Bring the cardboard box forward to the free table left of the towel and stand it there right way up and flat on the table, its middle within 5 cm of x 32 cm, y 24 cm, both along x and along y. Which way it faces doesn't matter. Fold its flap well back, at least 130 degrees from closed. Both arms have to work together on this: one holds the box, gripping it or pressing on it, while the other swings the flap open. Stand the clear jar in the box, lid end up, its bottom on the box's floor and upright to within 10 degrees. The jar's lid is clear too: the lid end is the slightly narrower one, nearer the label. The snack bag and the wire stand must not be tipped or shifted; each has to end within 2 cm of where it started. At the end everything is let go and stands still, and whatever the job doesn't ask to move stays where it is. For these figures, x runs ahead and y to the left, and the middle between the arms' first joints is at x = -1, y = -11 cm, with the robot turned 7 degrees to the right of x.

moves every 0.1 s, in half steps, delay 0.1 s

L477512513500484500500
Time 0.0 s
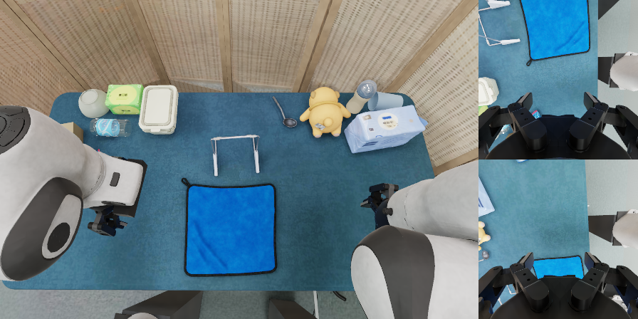C568 R565639267499600501486501401085e549555148 L440641281500600499488499401085e426555166

L454522529498470499500
L439532541498466499500
L444530539497466501500
L448524537497466501500
L445524535497466501500
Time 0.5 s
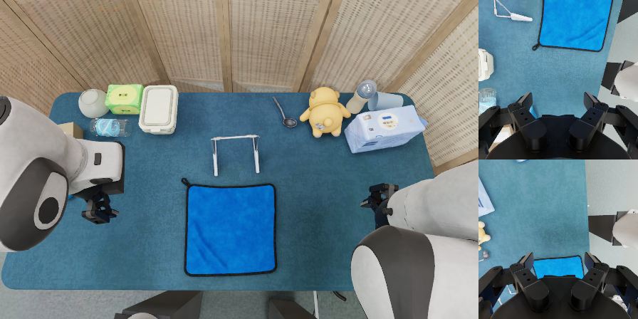C568 R565639267499600501486501401085e549555148 L428647288501600498516498401085e428552174

L443526538498464499500
L445528538498464499500
L445528538498466499500
L445528538497466501500
L445526538497466501500
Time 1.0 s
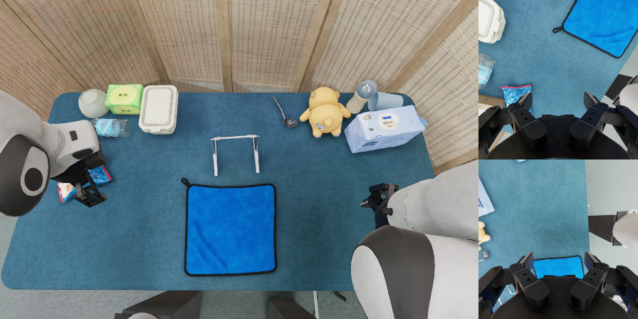C568 R565639267499600501486501401085e549555148 L412655298503600496550495414085e429548190

L446526536498466499500
L445526538498464499500
L445528538498464499500
L447528539498466499500
L445528538499466497500
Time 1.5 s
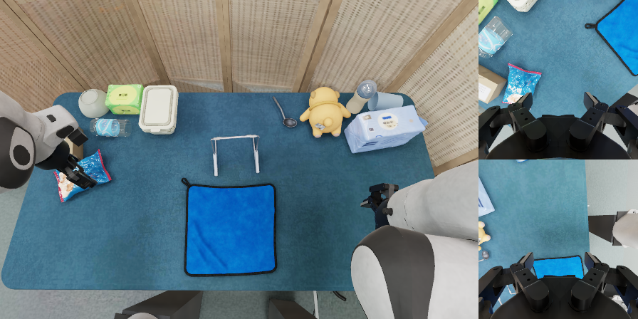C568 R565639267499600501486501401085e549555148 L398662307505600496576493435085e426548205

L444526537499464497500
L445526538499464497500
L447526539498466499500
L447528539499466497500
L445528538499466497500
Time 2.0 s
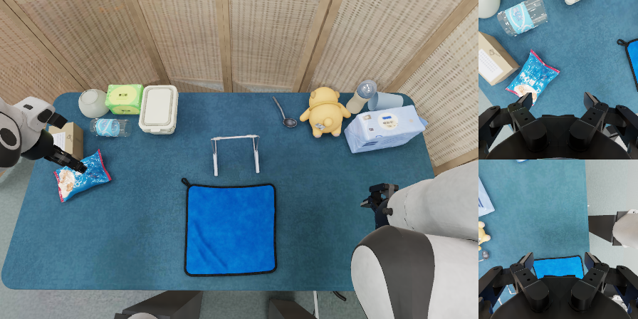C568 R565639267499600501486501401085e549555148 L383669315508600497593492463085e421551220

L444528537499464497500
L445528538498464499500
L446528541499466497500
L444528539499466497500
L443528538501464498500
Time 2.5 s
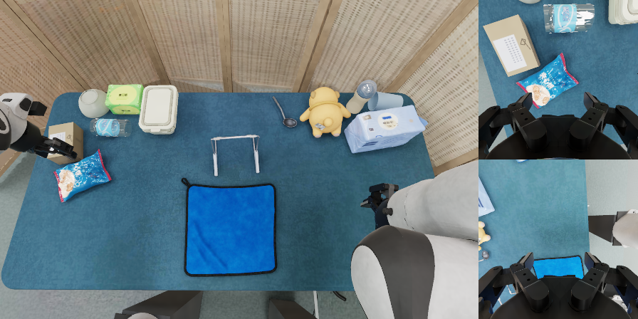C568 R565639267499600501486501401085e549555148 L369676324511599499599489495085e416557234

L445528538501464498500
L448532537499464497500
L468520522498480499500
L473522518498494499500
L479520517501496498500
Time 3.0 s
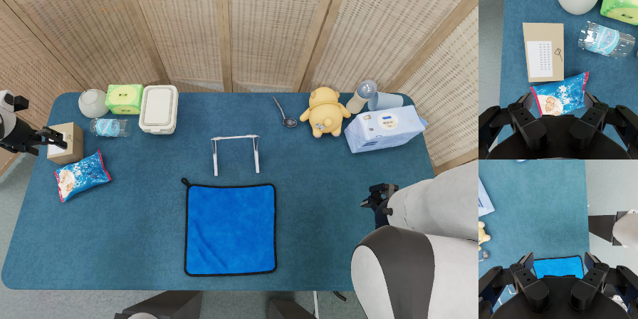C568 R565639267499600501486501401085e549555148 L358682331511599502598489518085e411564244

L469530520501494498500
L481522514
L492514512
L490512510
L487518508
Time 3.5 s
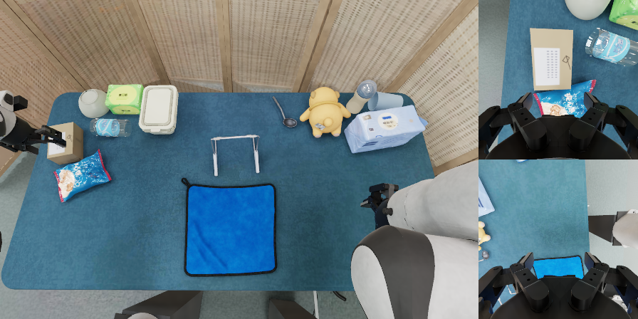C568 R565639267499600501486501401085e549555148 L354687333512599502597488521085e409567248

L487518508
L492512509
L492512509
L492514509
L492514509
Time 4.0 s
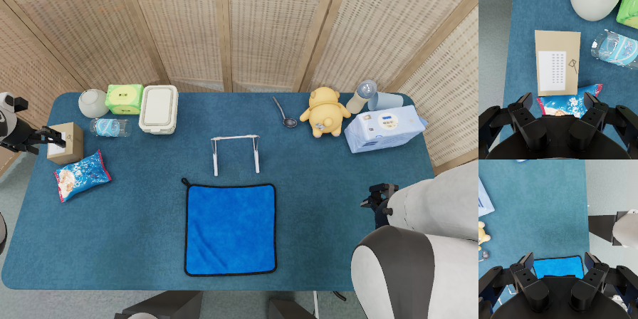C568 R565639267499600501486501401085e549555148 L351691335512599502597488521085e407570250

L494508505
L498502503
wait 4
L501506503
L502512504
L501514503
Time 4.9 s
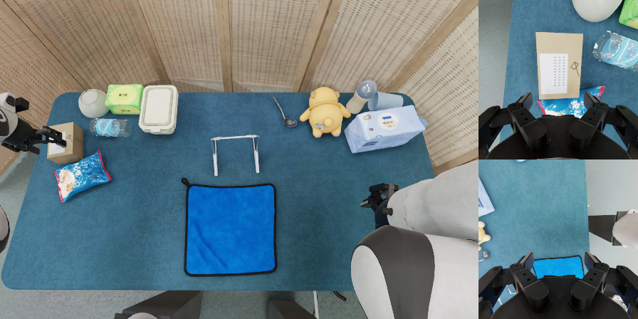C568 R565639267499600501486501401085e549555148 L351692336512599502597488521085e406572252

L501516506
L501514506
L501514506
L501514503
L499514502
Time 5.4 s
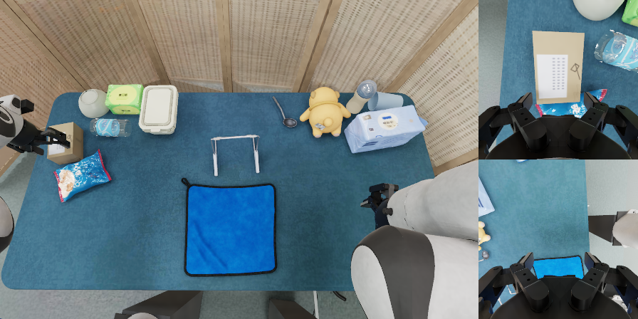C568 R565639267499600501486501401085e549555148 L351696336512599502597488521085e406573253

L499512502
L499514502
L499514502
L499512502
L502508501
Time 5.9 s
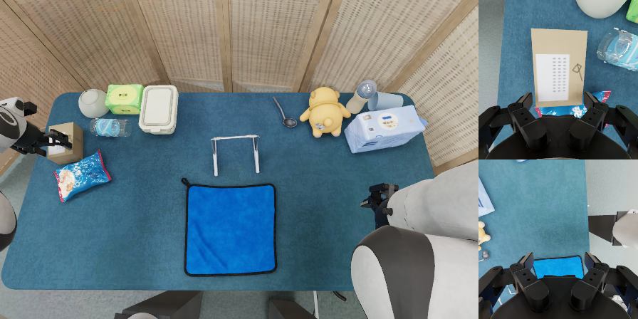C568 R565639267499600501486501401085e549555148 L351698336512599502597488521085e406574254

L505504503
L505504503
L506506502
L503508499
L503510499
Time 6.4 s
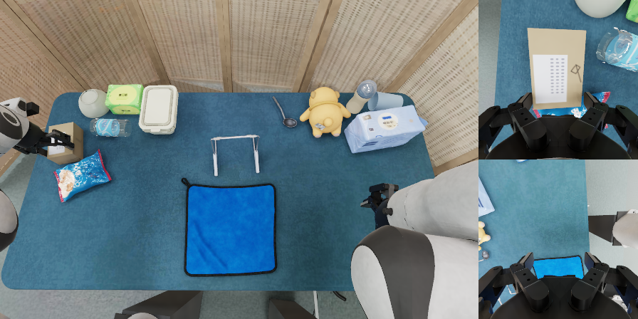C568 R565639267499600501486501401085e549555148 L352700337512599502597487520085e406575255

L502512501499500502500
L502514501498500503500
L501516503497500508500
L497516501498500511500
L498512499499500509500
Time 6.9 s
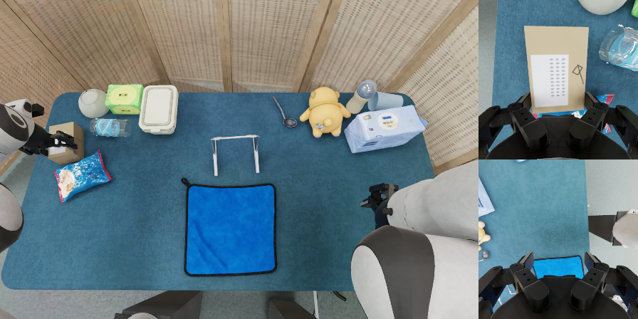C568 R565639267499600501486501401085e549555148 L353703337508600501598491520085e407576256

L499514497499498509500
L497514498498498511500
L498516499496500509500
L498516499497500508500
L496514499498500506500
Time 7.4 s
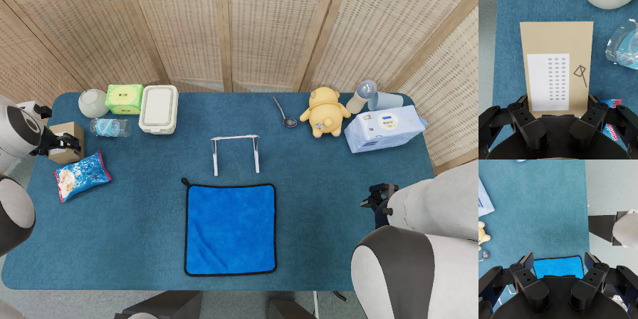C568 R565639267499600501486501401085e549555148 L353706337502600500598498521085e409577257

L496508499499500504460
L498504499499500502460
L498500499499500502460
L498500499499500502460
L500500500499500502460
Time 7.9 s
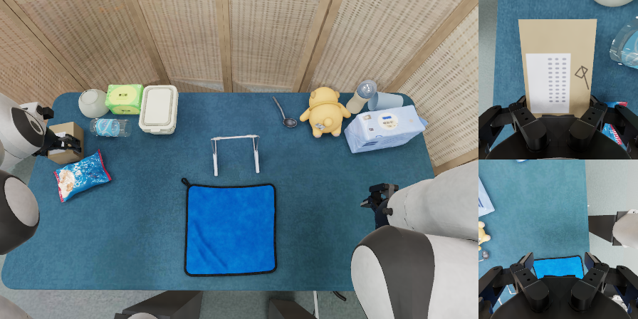C568 R565639267499600501486501401085e549555148 L353707337500600500598500521083e409577258

L498500499
hold
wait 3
R481506499499492502500 L501470498
R461512497499482504500 L501440498
R455514499498484506500 L501428498
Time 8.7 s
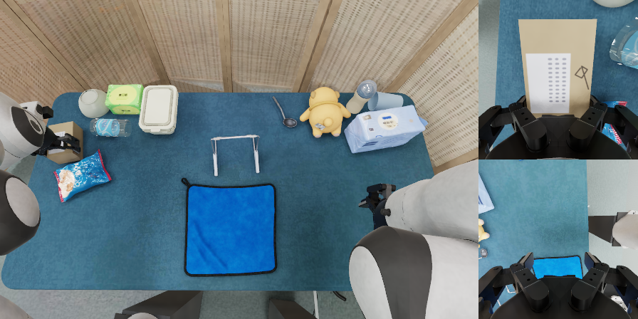C568 R561640266498600500493500400085e550555148 L352702337499600500598501521083e410575257

R458514501499484504500 L502432497500504500490
R458514501499482504500 L502440497500510500490
R457516500499484504500 L504442498500510500490
R454516500498482506500 L508440484499518497490
R447518500497476508500 L515448474498528499490
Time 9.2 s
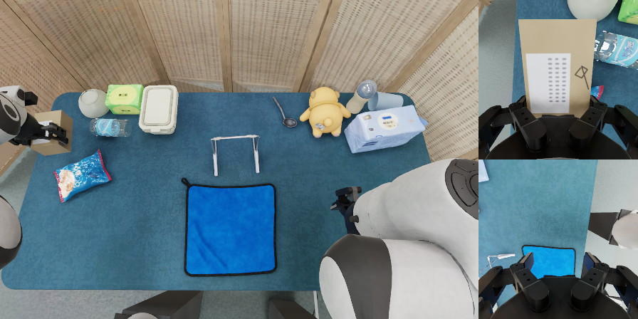C568 R551644266494600499508499400085e553555149 L353685336500600499599500512083e413567248

R434520501497474508500 L528466459501534498490
R437522501500474507500 L535482451502536501490
R440520500500474507500 L539502442500536500490
R441520498497476508500 L538504444502538501490
R437520501497476508500 L539498447503538499490
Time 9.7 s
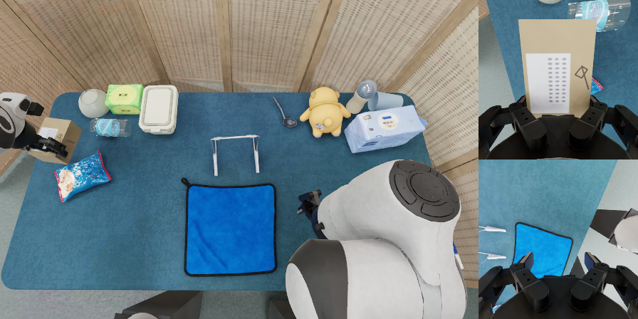C568 R536648265489599495530499405085e556553153 L360681326500600499598500482083e415560239

R437520503499474509500 L538498444503536499490
R438520502500474507500 L538500444500536500490
R438520499498474506500 L539500447500538500490
R437520501497474508500 L539498447503538499490
R437518501497476508500 L538500444503536499490
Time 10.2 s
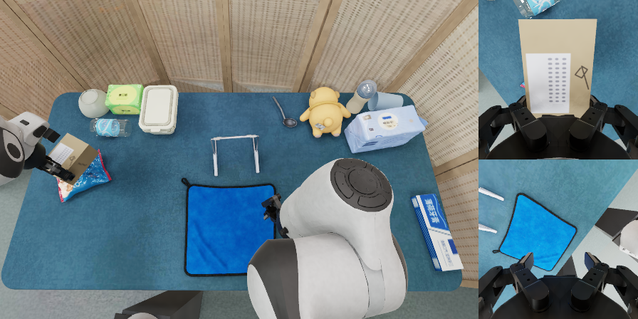C568 R520654264485598491553500415085e558551161 L370681312500600499586499449083e419553226

R438520502497476508500 L537500443503536499490
R437520501498474506500 L537500445500538500490
R437520501497474508500 L539500447502538501490
R437520501497474508500 L540500445502536501490
R437518501497476508500 L540500445503536499490
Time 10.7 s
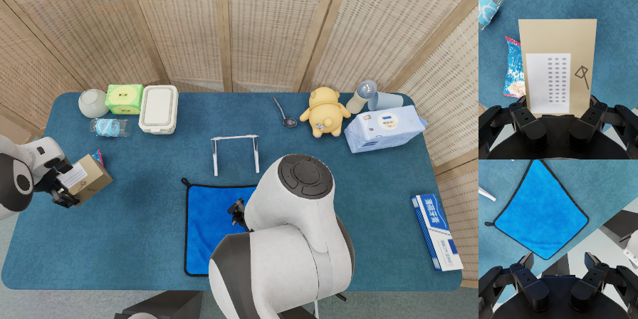C568 R503659264482597484573502432085e556548173 L381682296500600499561500421083e422549211

R437518501498476506500 L537498445501538498490
R437520501499474509500 L536500447502538501490
R437520501497474508500 L537500445502536501490
R438520502497476508500 L534508450502536501490
R437520501498476506500 L530512455501536498490
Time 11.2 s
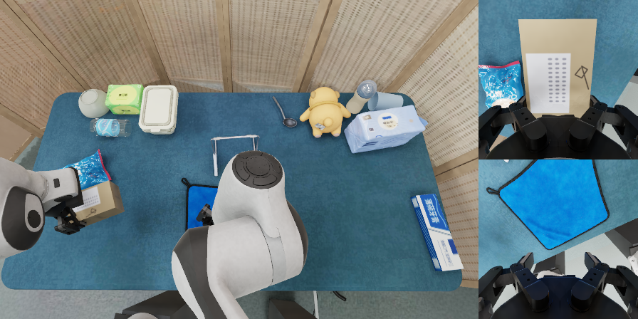C568 R488664263481596478586506449085e551548184 L390682284500600499534499406083e425548199

R437520501497474508500 L524532465501534498490
R438520499497474508500 L519546472503530499490
R437520501497474508500 L510562485502522501490
R440518500497476508500 L503568495502518501490
R461512500499486504500 L499542504500510500490
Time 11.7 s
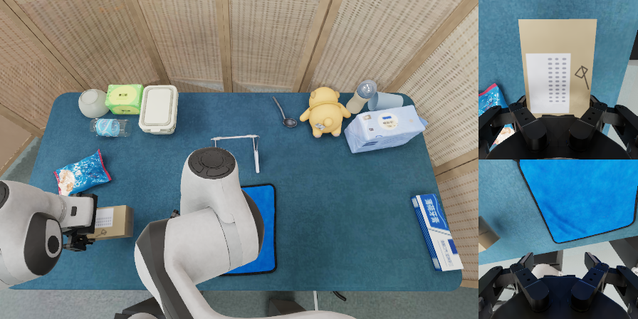C568 R471669262481594471596511473085e544549196 L396695276500600499506499400083e424548201

R466510504499488504500 L499532504500508500490
R467510502499484504500 L498528503500510500490
R458514498498484503500 L497540501500508500490
R474510502498492503500 L498528503
R484504502499494502500 L499510504
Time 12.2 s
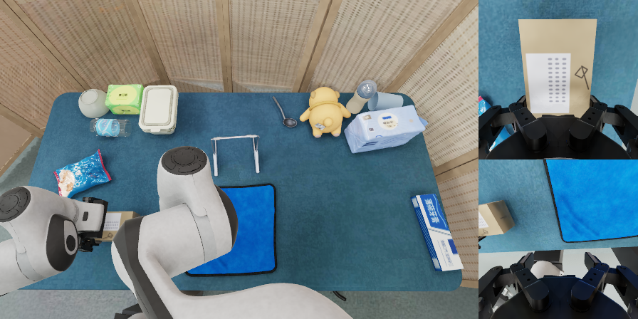C568 R463672262482593469598514484085e539551202 L395704276499600499500499400083e422549214

R484502502499492502500 L498504503
R478506500499492502500 L500508500
R482508502499494502500 L499510502
R486506503499494502500 L501508503
R486504500499494502500 L499508502
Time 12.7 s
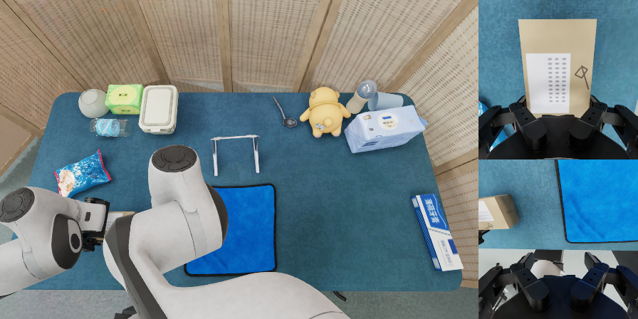C568 R459673262482593467598515489085e537552204 L395705276500600499500499400082e422550217

R484506502499494502500 L501508503
R489504502 L501506503
R493502503 L501502503
hold
hold
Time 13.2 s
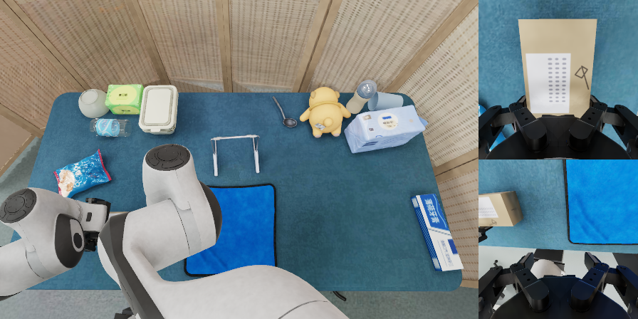C568 R457674262482592466598516493085e535553206 L395706276500600499500499400082e422551219

hold
R488506499 L499500502503502499514
R478512500
R470516501
R472516503
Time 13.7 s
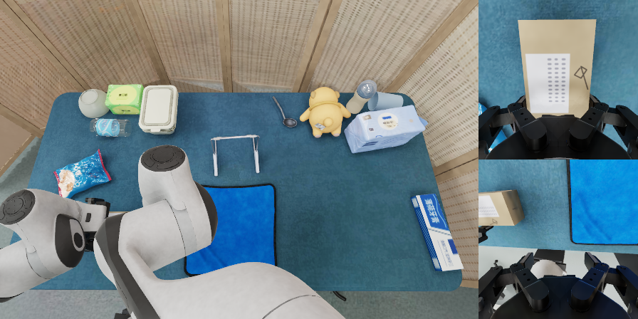C568 R453676262482592466598516492085e533554208 L395706276500600500499500400085e422551219

R473514504 L502502501498500484500
R473514501 L502504501500500468500
R473514501 L505504503500500457500
R473514501 L503502507501500460500
R472514503 L502500504500500461500
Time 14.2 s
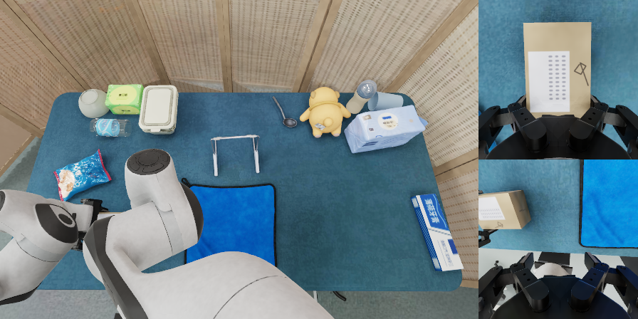C568 R446679262482592466598516492085e529557212 L396707276524597499500499400085e420552223

R472514503 L502500504501500462500
R472514503 L502502504503502461500
R474514502 L502504504501502462500
R474514502 L501502506501500462500
R472514503 L498500506501500462500
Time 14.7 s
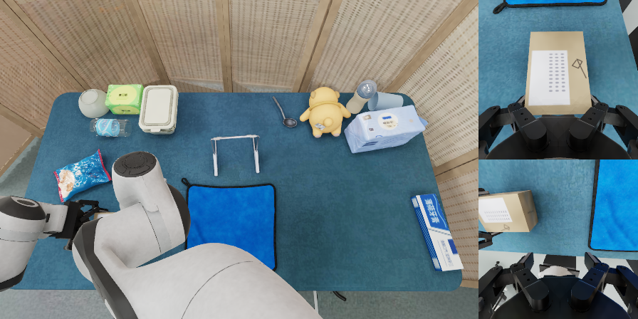C568 R439683262482592466598516492085e525560216 L397708276555584498499499400085e413557232

R473512504 L501498506501500462500
R477510501 L498500506502500468500
R484510502 L500500507503500478500
R487508501 L503498507502500482500
R486508503 L503496507502500482500
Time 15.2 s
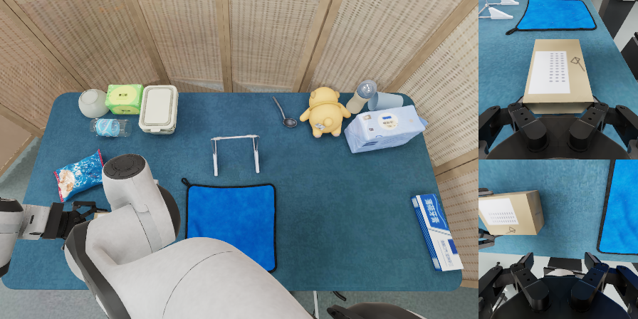C568 R435685262482592466598516492085e522563218 L397708276573568498499499400085e405564241

R486506503 L499498504502500479500
R484506502 L499500504502500479500
R490504500 L498500506502500487500
R497504501 L500498507
L501496506
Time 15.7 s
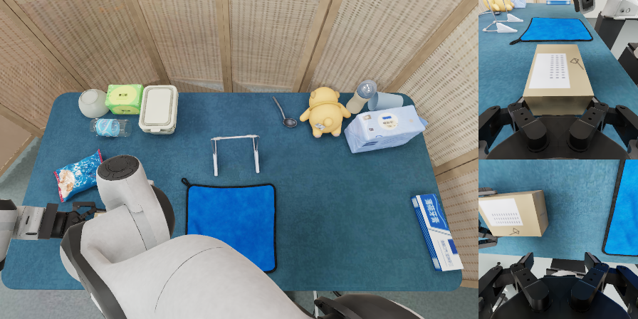C568 R432687262482592466598516492085e521564220 L397708276582557498499498400085e399569245

L502496504503500499460
L502496504503500499460
L502498504502498501460
L502498504502498501460
L500498500502500501460
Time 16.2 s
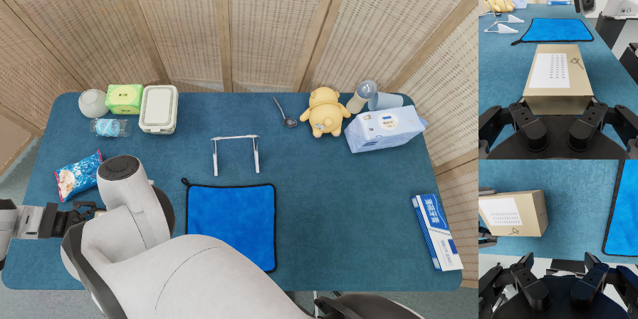C568 R432687262482592466598516492085e521564220 L398708276582557499499499400083e399569245

hold
hold
hold
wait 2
R479506495500498500460
R456514490500498500460
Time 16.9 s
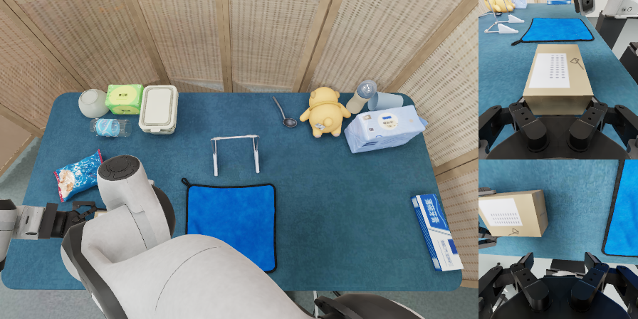C568 R431687262482592466598516493081e519566220 L398708276582558499499500400083e400569244

R441522487500500500460
R445522489500500500460
R450518492500500500460
R448516491500500500460
R448522494500500500460
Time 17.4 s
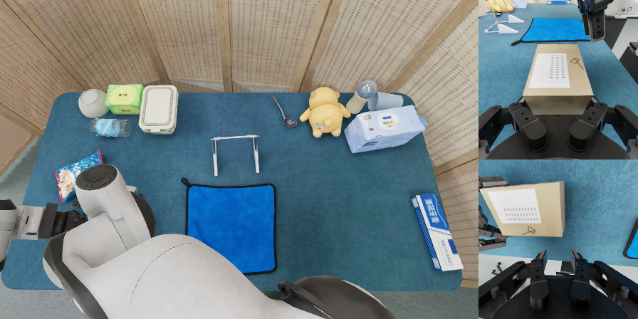C568 R417692259482592466598517494031e513571223 L398708276582558499499500400083e400569244

R455524499500500500469
R473514504498500499479
R479512505498500499489
R483512508
R480518508
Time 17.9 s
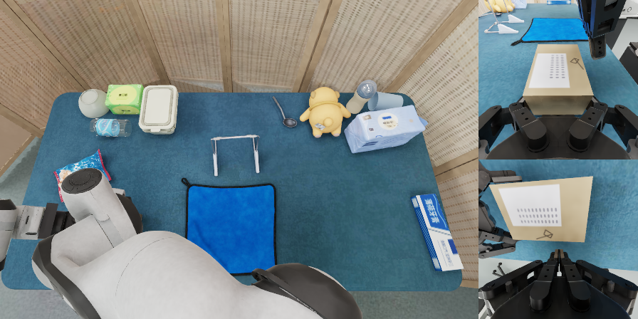C568 R410696259482592466598517494001e508577226 L398708276582558499499500400083e400569244

R487514505
R492506509
R493502510
R493508510
R495506514
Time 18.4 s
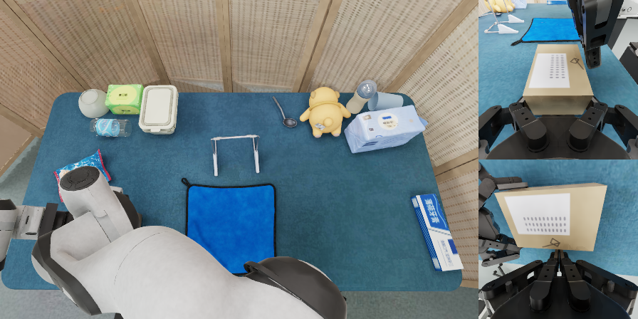C568 R407699261482592466598517494001e506580227 L398708276582558499499500400083e400569244

R497502515
R499498512
R500500510
R500502507
R500502507
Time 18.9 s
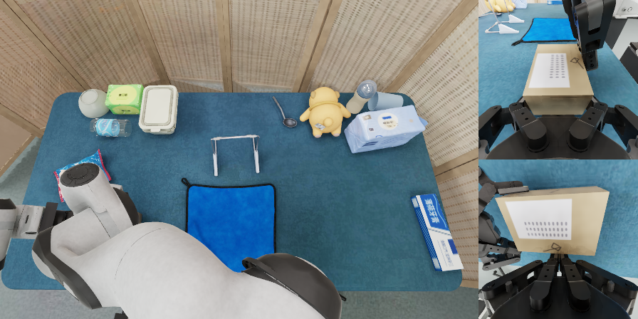C568 R407699262483592465598516494001e506581228 L397708277582558499499500400083e400569244

R500502507
R500500507
R500500507
R500500507
R500500507
R500500507
R499500509
R500494510
R500488510
R500482510
R500478510
R499476512
R500476514
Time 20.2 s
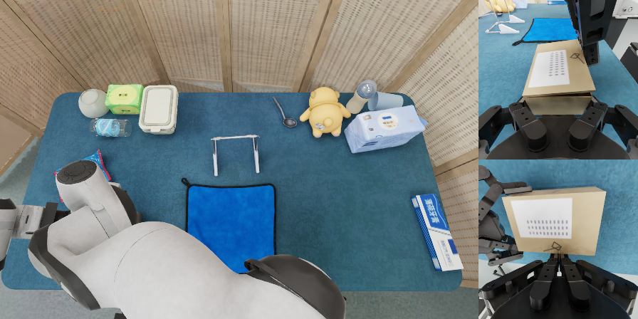C568 R407695263483592465598516494001e507580227 L397708277582558499499500400083e400569245

R500476517507502500499
R502474518512502501499
R504476519517500500499 L502500497
R503478521518500498499 L502500497
R501480523520502499499
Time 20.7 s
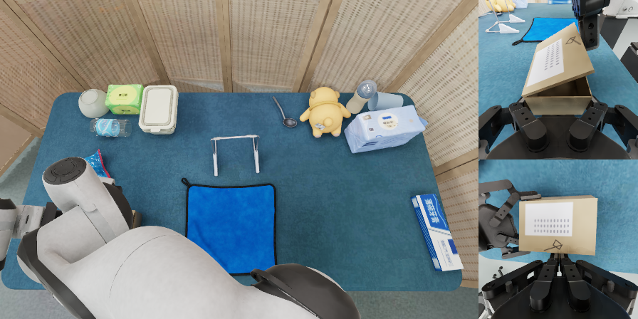C568 R407688266483595474599517496001e508576224 L397708277582558499500500400083e400569245

R501480523520502499499
R503490514512502501499
R504500505
R502506501
hold
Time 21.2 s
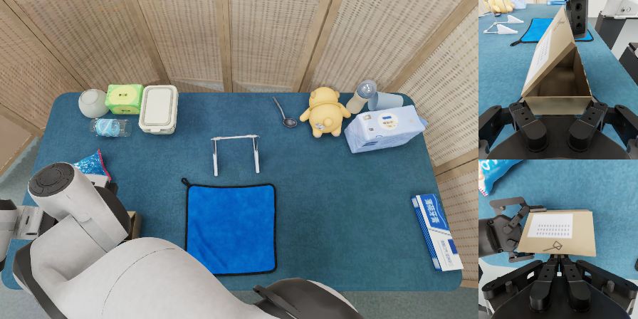C568 R408685270482597483598517496001e509573222 L398708276582557499499500400083e400569245

R498500496
hold
hold
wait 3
R500494510507500500499
R499486519516500498499
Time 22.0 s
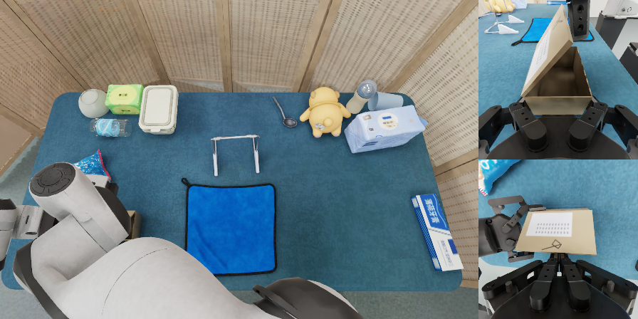C568 R407685270482597483598518496001e509573221 L398708276582557499499500400083e400569244

R500482524520500499499
R500486524520500499499
R504492534519500503499
R502496540517502504499
R506496541514502505499
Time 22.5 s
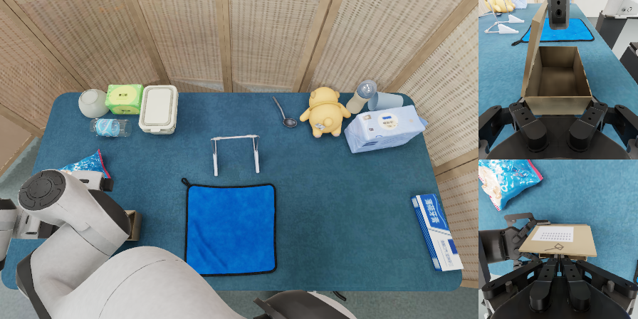C568 R407682278480598499598520499001e509572219 L398708276582558499499500400083e400569245

R510496546511500502499
R509500544511500505499
R504506541510500507499
R500514536510498507499
R499518533511498505499
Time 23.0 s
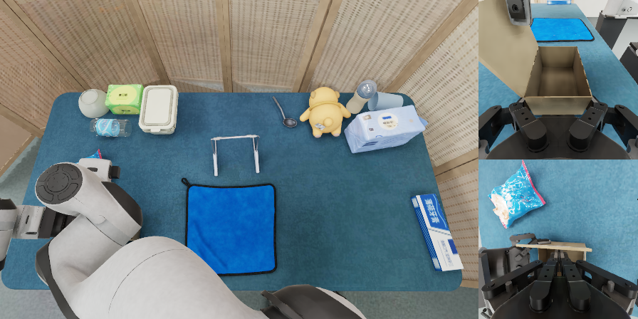C568 R408683288476597508597524501001e509573221 L398708276582558499499500400083e400569245

R501520534511500505499
R499522530508500506499
R499524523
R499524523
R496522517
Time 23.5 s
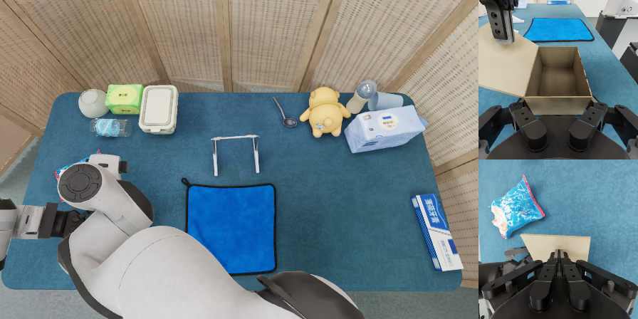C568 R409688295473595513596527503001e508576224 L398708276582558499499500400083e400569245

R497520512
R499508504
R501496503
R500488500
R504490498
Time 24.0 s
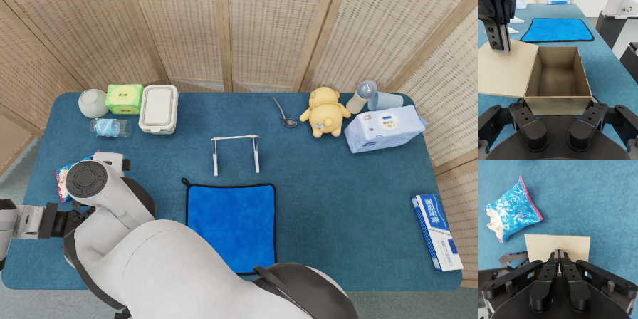C568 R409691297472595513596527503001e507578226 L398708276582558499499500400083e400569245

R507484497
R508478498
R516460498
R521450497
R527444496
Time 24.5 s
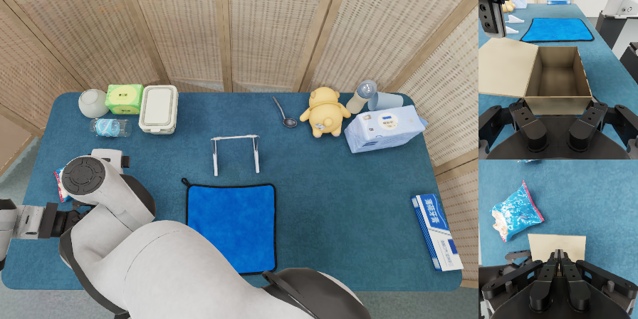C568 R412683297472595513596527503001e510574224 L398708276582558499499500400083e400569245

R525444495
R515470496
R504492498
R498506499
hold
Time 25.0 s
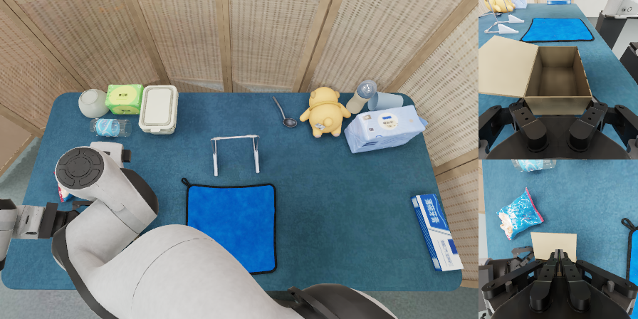C568 R415677297473595513596527503001e515569221 L398708276582558499499500400083e400569245

R497496501
hold
hold
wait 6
R527496496499500497540 L500500500500500500514
R553492493499500497540
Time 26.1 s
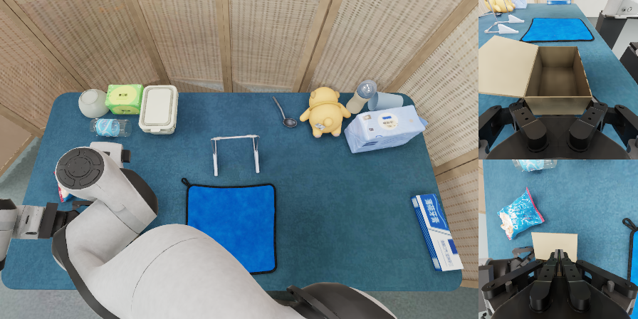C568 R415676297473595513596527503003e515568221 L398708276582558499499500400083e400569245

R573488489498500499540
R568490486498500499540
R562494487497500498540 L481486499
R561492488497500498540 L462474499
R564490491497500501540 L451460501
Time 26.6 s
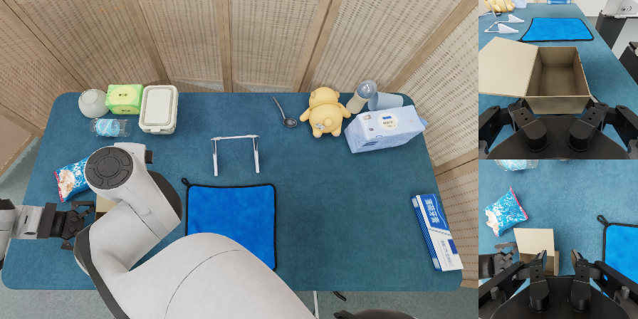C568 R432674295475596511597524502047e524562217 L395707276582558499499500400085e399569244

R566490489498500499533 L456456501
R557492488498500499524 L474446502
R551492489498500499514 L484432502
R539494493498500499505 L493438500
R544494491 L492440504
